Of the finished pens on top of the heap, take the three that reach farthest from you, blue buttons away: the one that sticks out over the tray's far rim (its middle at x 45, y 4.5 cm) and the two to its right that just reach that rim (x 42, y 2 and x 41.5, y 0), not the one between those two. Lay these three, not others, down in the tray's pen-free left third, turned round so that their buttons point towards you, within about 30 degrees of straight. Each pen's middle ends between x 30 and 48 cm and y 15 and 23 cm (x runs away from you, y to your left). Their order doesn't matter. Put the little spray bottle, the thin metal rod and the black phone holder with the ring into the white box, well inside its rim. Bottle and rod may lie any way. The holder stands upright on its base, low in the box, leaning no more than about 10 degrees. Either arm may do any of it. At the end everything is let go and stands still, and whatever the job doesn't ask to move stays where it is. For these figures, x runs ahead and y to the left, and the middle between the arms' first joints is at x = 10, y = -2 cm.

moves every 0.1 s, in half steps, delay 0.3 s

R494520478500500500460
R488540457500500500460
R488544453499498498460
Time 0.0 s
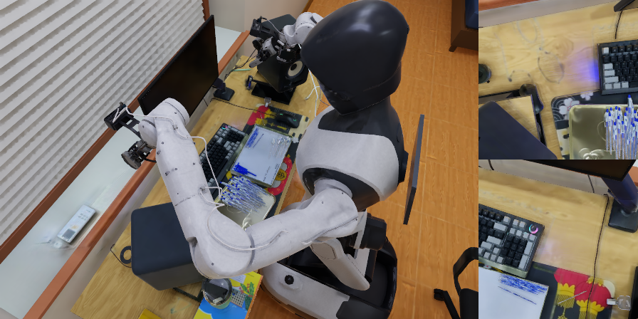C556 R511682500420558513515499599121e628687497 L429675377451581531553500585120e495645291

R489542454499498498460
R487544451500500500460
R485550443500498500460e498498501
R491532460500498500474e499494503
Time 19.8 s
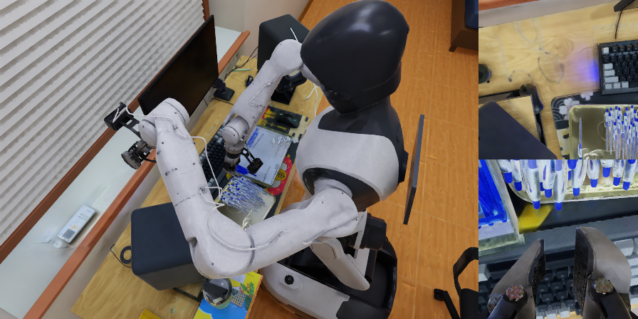C556 R494765410492598484449483416019e544649457 L429675377451581531553500585120e495645291

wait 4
R499520498500502500500
R497536495500504500500
R500528496
R498524496
R494526496
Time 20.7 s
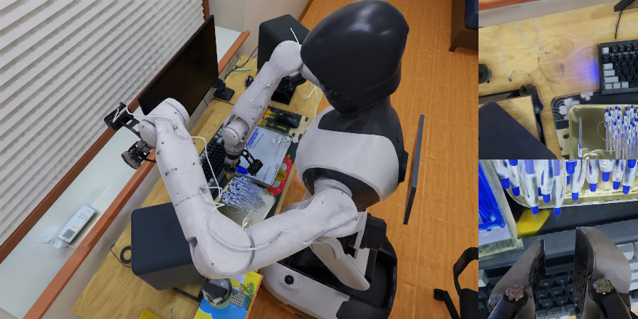C556 R494769409492598484447482417019e543651456 L429675377451581531553500585120e495645291

R498528496
R498522496
R497518499
R497516499
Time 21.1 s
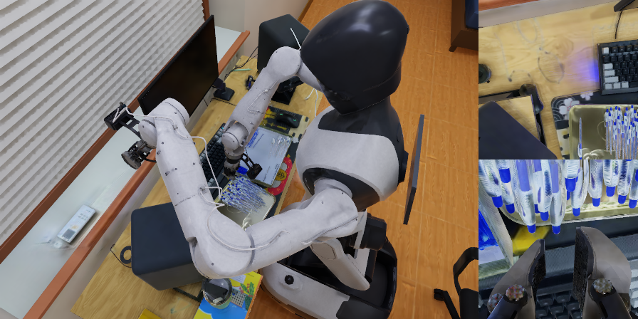C556 R494773408492598484447482417019e542655455 L429675377451581531553500585120e495645291

R497514499
R499512498
R497510499
R497510499
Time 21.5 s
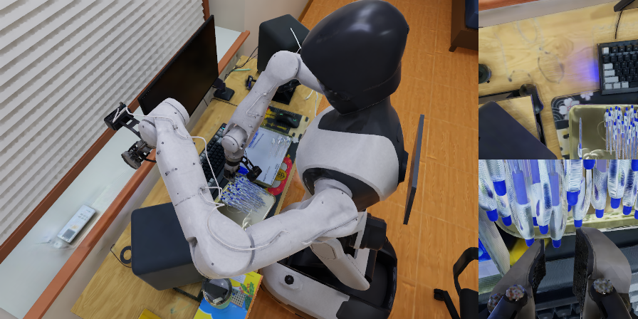C556 R493776408492598484447483417019e541658454 L429675377451581531553500585120e495645291

R497508499
R500506500
hold
hold
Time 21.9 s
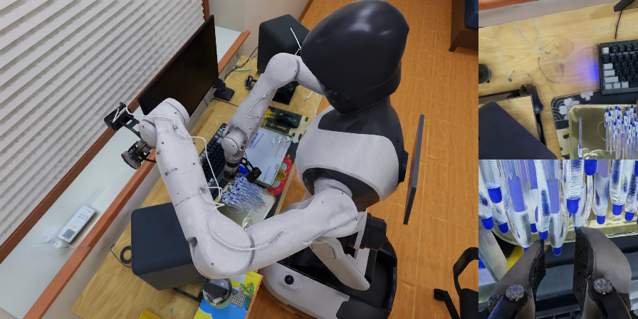C556 R493779408492598484447483417019e540659454 L429675377451581531553500585120e495645291

hold
hold
hold
hold
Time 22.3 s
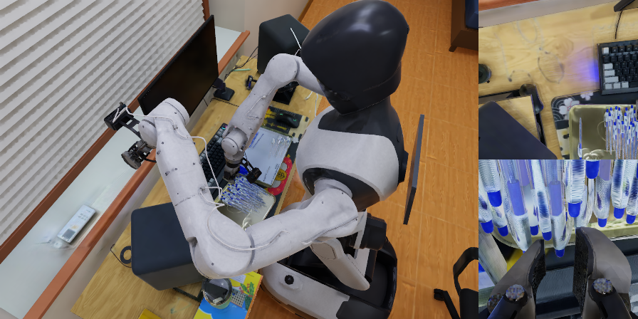C556 R493779408492598484447483417019e540660454 L429675377451581531553500585120e495645291

R497500499
R497498499
R499498498500502500480
R499500498500502500480
R499500498500500500492
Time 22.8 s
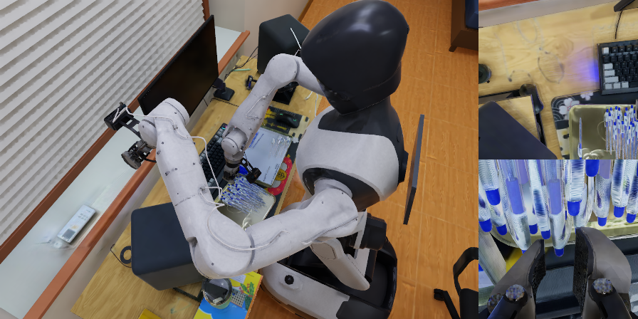C556 R493779408492598484447483417019e540660454 L429675377451581531553500585120e495645291

R501500497500500500493
R501498497500500500493
R500498500500500500493
R500492500
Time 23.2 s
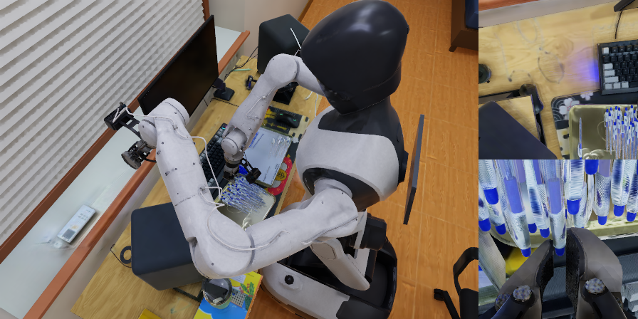C556 R493779408492598485447483417008e540660453 L429675377451581531553500585120e495645291

R500484500
R498464501
R498450501
R496444502
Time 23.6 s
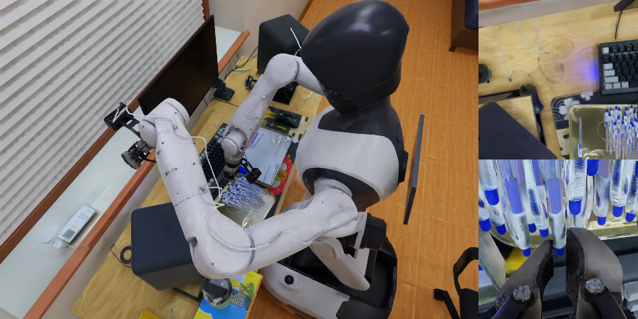C556 R493778407492598485447483417008e540659454 L429675377451581531553500585120e495645291

R496446502
R496466502
R496486502
hold
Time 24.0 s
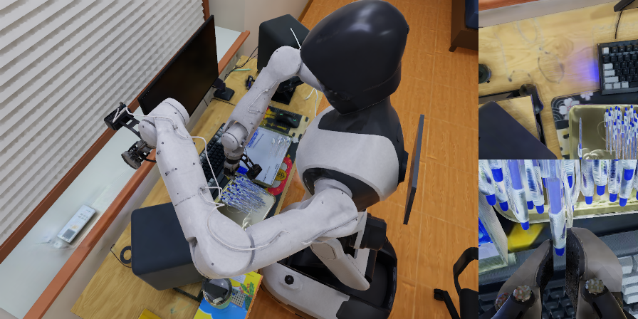C556 R493768407492599485447483417008e542653455 L429675377451581531553500585120e495645291

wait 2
R519498484498518496493
R540498464497534495493
R553500449496534493493
R557502448496530493493
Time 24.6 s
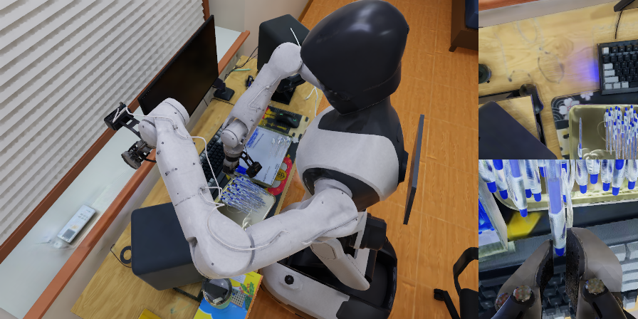C556 R493766407492599485444483419008e543651455 L429675377451581531553500585120e495645291

R543502461498520496493
R523502480496554491493
R505502496490594485493
R500502500489608483493
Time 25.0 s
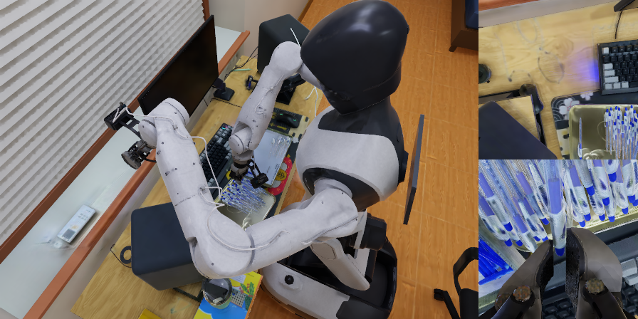C556 R504766397492599485425484436008e543652456 L429675377451581531553500585120e495645291

R499502503492608484493e505544533
R502502499491606482493e505556538
R506502495488606481493
R503502496491606482493
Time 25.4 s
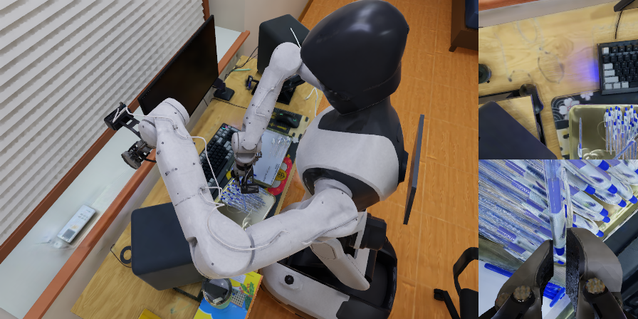C556 R504766397491598485400491497008e543655458 L429675377451581531553500585120e495645291

R503502496489606483494
R504502498488606481494e517574534
R505502496488606481494e521586534
R510506462484576486494
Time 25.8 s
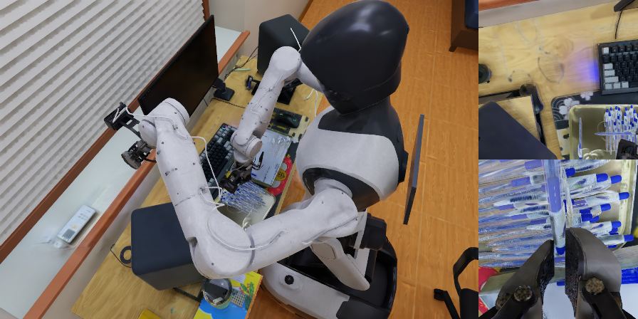C556 R504766397491599486430504571007e544665464 L429675377451581531553500585120e495645291

R509508433481542494494
R510510421481532494494
R510510421481532494494
R510510421482532495494
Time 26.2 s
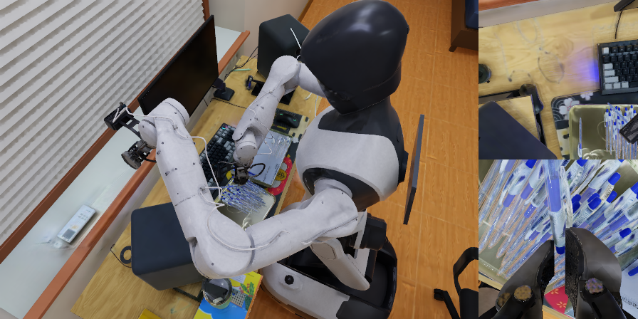C556 R504766393491598483488516598006e547679468 L429675377451581531553500585120e495645291

R512510420481534494494e484504468
R508510429485532496494
R503508434487532497494
R510514430484532495494e500544469
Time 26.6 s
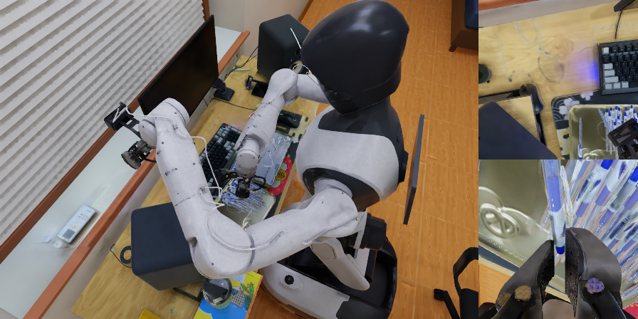C556 R505768377489595472514530595006e547690464 L429675377451581531553500585120e495645291

R509516431484532495494
R508532440488522495494
R510544444491512495494
R507546463496506497494e490502467
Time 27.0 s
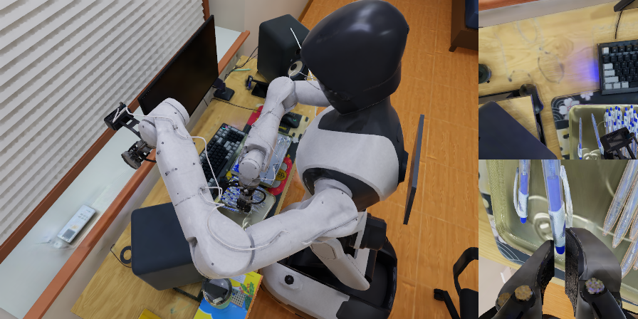C556 R505770364482592466537539585006e546694457 L429675377451581531553500585120e495645291

R507542479e483484475
R496526497
R498516501
R500508500e487474495
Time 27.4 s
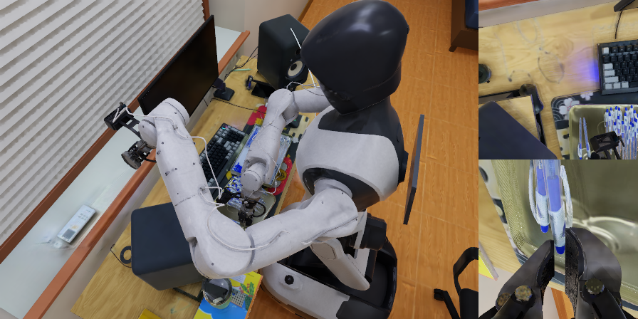C556 R507777354482590461545543578006e546701450 L429675377451581531553500585120e495645291

R502506499e483466493
R495502504501500502514
R497502504501500502514
R499502503500500500510
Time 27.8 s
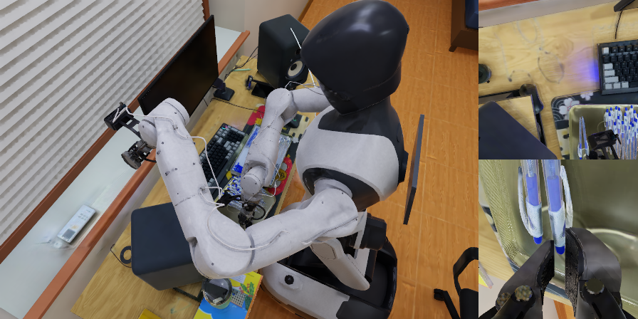C556 R507780353482591462545542579006e544698448 L429675377451581531553500585120e495645291

hold
hold
hold
hold
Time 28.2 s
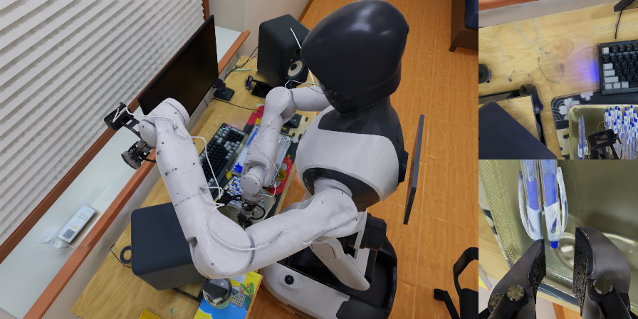C556 R507780354481591462545542579018e543697448 L429675377451581531553500585120e495645291

R501492502
R502484504
R504454507e488458512
R505430511e485438519
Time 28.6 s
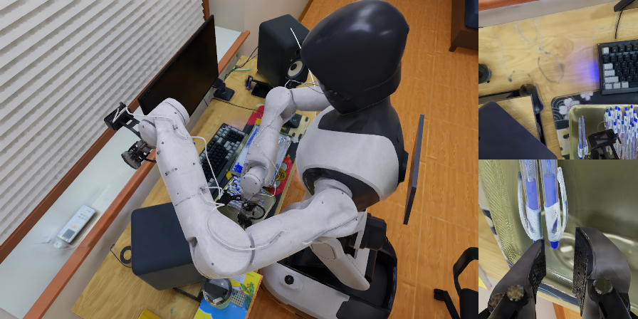C556 R507780354482591462545542579018e543696449 L429675377451581531553500585120e495645291

R497450508
R497484504
hold
hold
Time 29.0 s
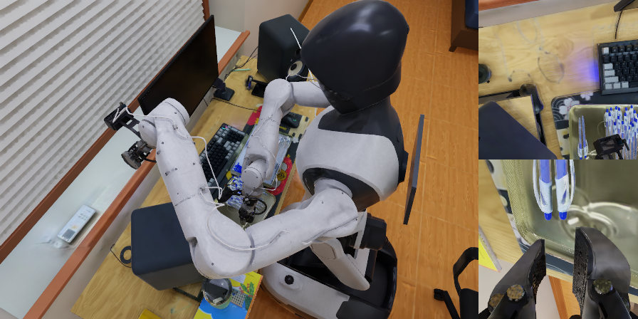C556 R507771356481590462545543578018e541689451 L429675377451581531553500585120e495645291

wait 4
R494498529506486504500
R491494558512472505500
R481492574514468506500e492418520
R482492576512468507500e494414514
R481492579513468509500
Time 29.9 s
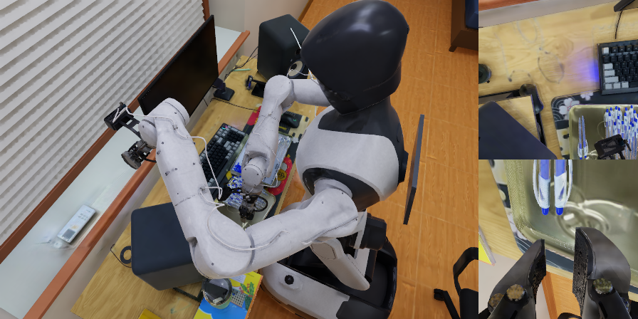C556 R508770359483591462538541583018e541685453 L429675377451581531553500585120e495645291

R484494577514468506500
R483494575514468506500
R482492576514468506500
R482492576514468506500
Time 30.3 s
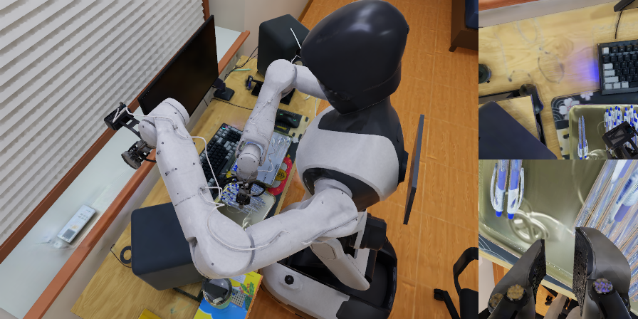C556 R505769374488594467515535593018e541670457 L429675377451581531553500585120e495645291

R482492576512470507500
R483494575512470507500e512470516
R484494577514468506500
R486492567512472505500
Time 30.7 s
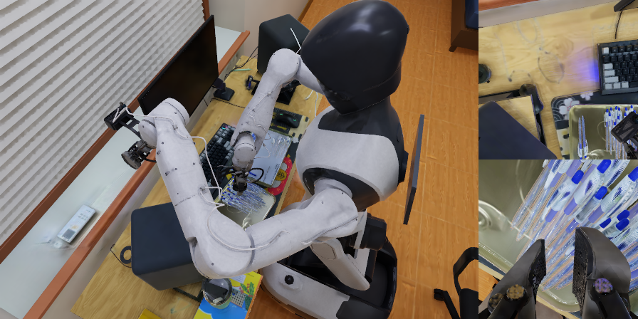C556 R502768388491596473490526596018e542660458 L429675377451581531553500585120e495645291

R486492558509478505500
R490494547508482503500
R494498528505490502500
R493498521504492503500e504500509
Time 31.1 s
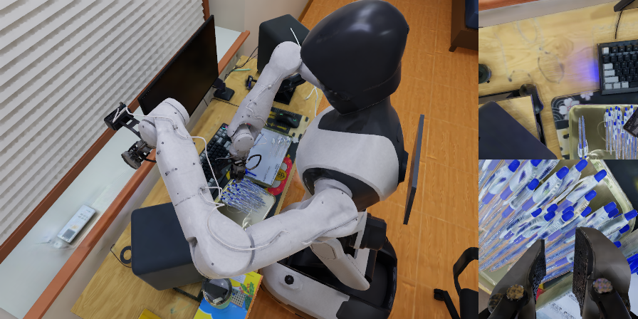C556 R500767402492597479467518593018e544654460 L429675377451581531553500585120e495645291

R495498522504490503500
R496498520503490501500
R497498517503492501500
R495498518503494501500
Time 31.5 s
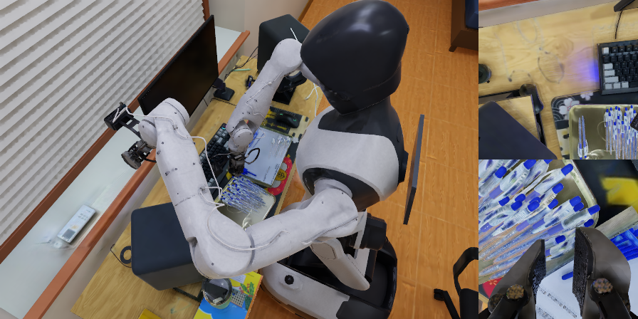C556 R498766408492598482459513590018e545652461 L429675377451581531553500585120e495645291

R496498515503494501500
R496498515503494501500
R496498515503494501500
R497498513
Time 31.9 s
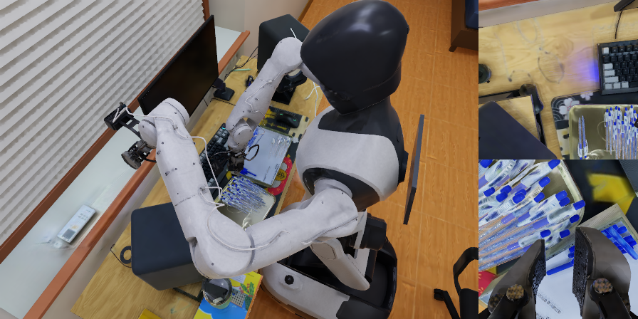C556 R498766412493598483453511587018e546651462 L429675377451581531553500585120e495645291

R496498506504452509500
R499500503508404516500
R501500502511392517500e499494494
R501500502511394517500e502502504
